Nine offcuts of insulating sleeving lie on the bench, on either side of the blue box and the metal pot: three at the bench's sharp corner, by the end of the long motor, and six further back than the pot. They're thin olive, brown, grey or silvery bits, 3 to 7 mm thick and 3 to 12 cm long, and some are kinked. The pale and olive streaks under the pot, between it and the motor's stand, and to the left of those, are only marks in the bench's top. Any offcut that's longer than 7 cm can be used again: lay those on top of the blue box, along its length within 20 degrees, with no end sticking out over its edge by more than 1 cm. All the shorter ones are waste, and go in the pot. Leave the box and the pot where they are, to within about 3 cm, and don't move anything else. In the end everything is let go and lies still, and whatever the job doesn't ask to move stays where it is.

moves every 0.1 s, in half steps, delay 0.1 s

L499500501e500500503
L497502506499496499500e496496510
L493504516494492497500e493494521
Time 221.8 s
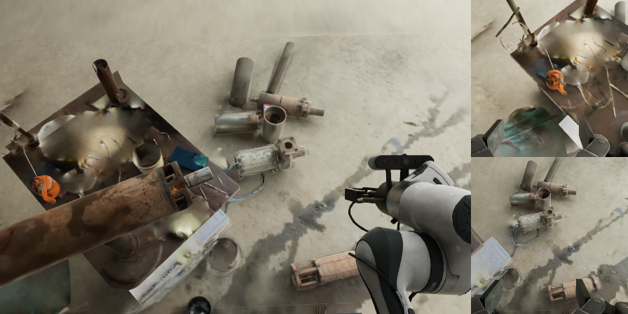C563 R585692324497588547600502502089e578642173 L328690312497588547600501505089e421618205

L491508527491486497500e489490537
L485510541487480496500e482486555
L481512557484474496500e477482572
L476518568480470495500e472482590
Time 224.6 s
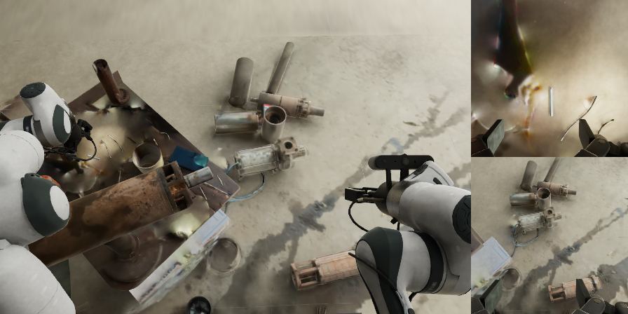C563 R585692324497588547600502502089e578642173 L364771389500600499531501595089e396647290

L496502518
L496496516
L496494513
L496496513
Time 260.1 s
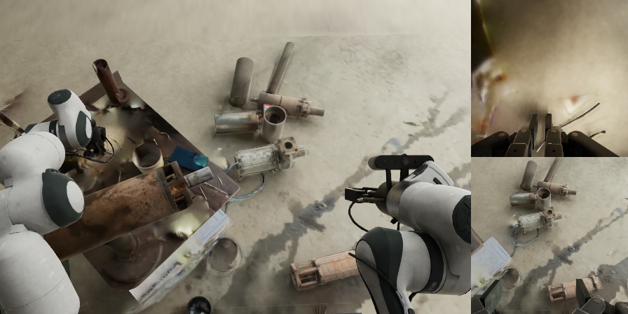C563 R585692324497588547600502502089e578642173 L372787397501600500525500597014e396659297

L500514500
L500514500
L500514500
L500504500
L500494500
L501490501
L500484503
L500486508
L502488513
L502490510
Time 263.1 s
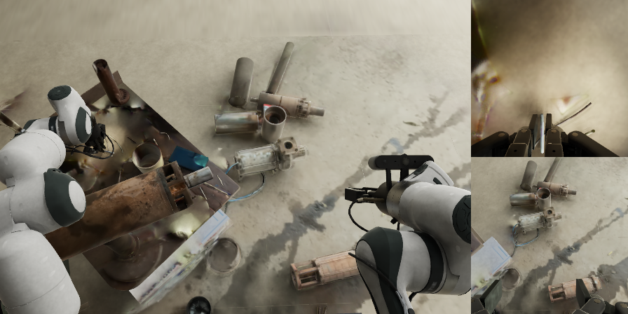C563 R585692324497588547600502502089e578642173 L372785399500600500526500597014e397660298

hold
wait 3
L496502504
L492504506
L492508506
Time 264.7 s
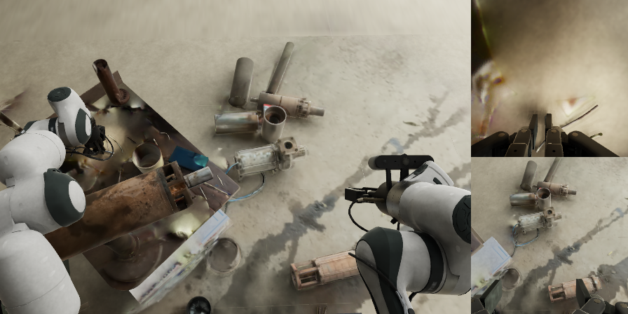C563 R585692324497588547600502502089e578642173 L372786398500600499525501597014e397660298

L497516514
L497514514
L496512513
L497508511
L497508509
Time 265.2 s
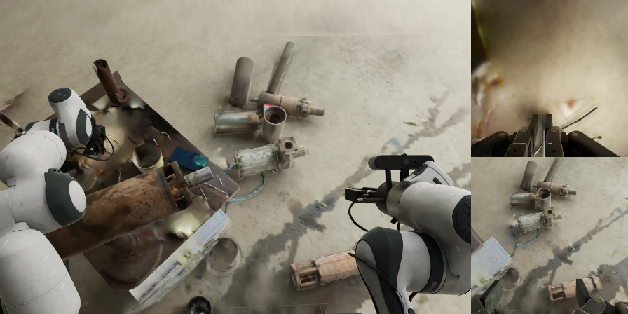C563 R585692324497588547600502502089e578642173 L371787399500600500525500597014e396661298

L500508506
L501508501
L501508499
L501508499
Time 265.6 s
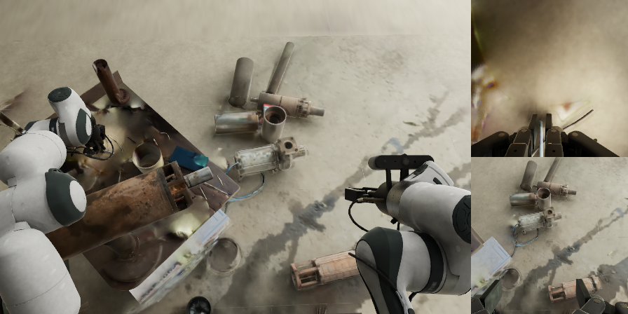C563 R585692324497588547600502502089e578642173 L371787400500600500525500597014e396661299

L503508497
L503510497
L504512496
L504514496
L504516496
L504516496
L504516496
L504516496
L504516496
L504516496
L504516496
L504516496
L504516496
L504516496499502499486
L504516496499502499486
L506516494499502499490
L504516490
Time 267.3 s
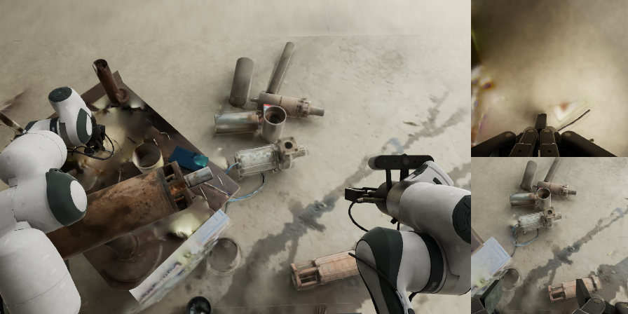C563 R585692324497588547600502502089e578642173 L371787401500600501525499597002e396662299

L503516489
L503516489
L503516489
L503516489
L503516489
L503516489
L503516489
L503516489
L503516489
L503516489
L503516489
L503516489
L503516489
L503516489
L505478489
L505442489
L525400483497506500499
L546360475497508500499
L580342461496512499499
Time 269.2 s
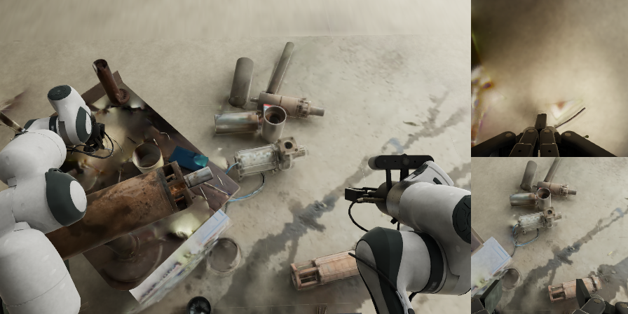C563 R585692324497588547600502502089e578642173 L372782402500600502527498596002e398658298

L571374452494510500499
L585384438493510499499
L589418431493508499499
L595436428493506499499
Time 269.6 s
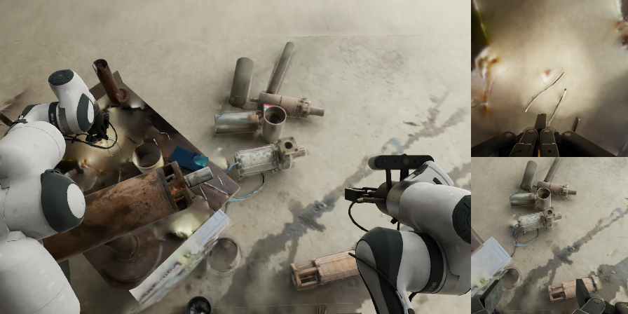C563 R585692324497588547600502502089e578642173 L385765401500600503533498594002e403648292

L601448428493506499499
L573458437494502500499
L573464439496502501499
L574470441496502501499
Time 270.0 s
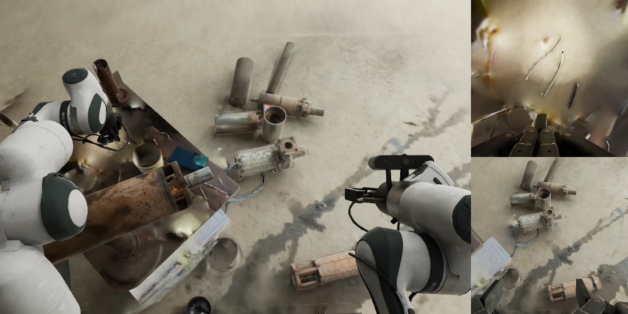C563 R585692324497588547600502502089e578642173 L397763396501600501536499593002e407642289

L577474444
L585476444499504501499
L590478445
L573478448500502503499
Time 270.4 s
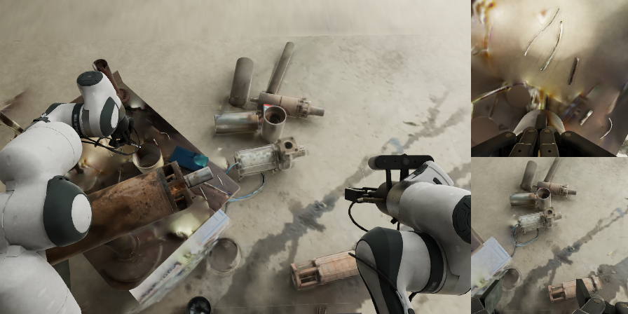C563 R585692324497588547600502502089e578642173 L410763393501600499539500592002e411640288

L561496451500502503499
L553512454500502503499
L535510458
L519522466
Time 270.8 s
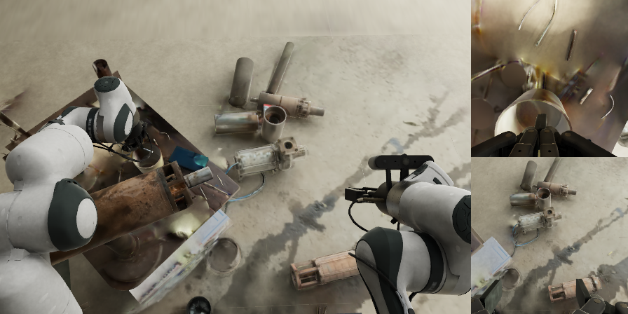C563 R585692324497588547600502502089e578642173 L418766390501600499541500591002e413639287

L507526473
L500528480
L497530483
L494526486
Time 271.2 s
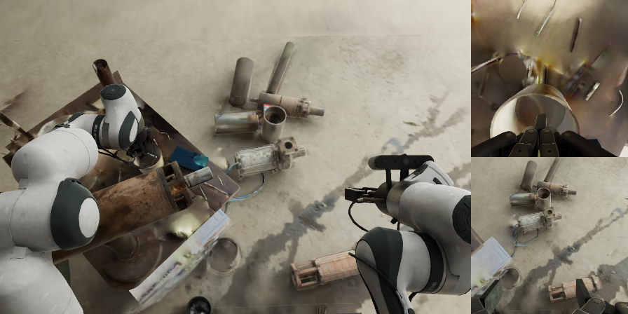C563 R585692324497588547600502502089e578642173 L419771388501600499541500591002e413640288

L493520487
L493514487
L494502489
L494500489
